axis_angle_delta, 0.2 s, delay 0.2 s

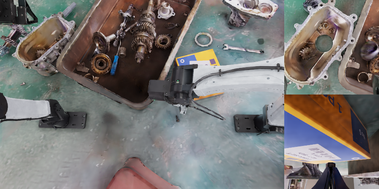R 153 -117 108, 63 -25 -74, 35 94 -2, 5. L 270 441 295, 43 -1 -90, -1 -100 0, 98. Camera -114 6 705, 31 8 -95, 3 -100 -8

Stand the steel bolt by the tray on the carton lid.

right position: -0.1 0.0 -1.2; rotation: 0.39 0.91 -0.14 0.2; gripper: 0.0
left position: 0.0 0.0 0.0; rotation: -0.07 -0.92 0.38 0.1
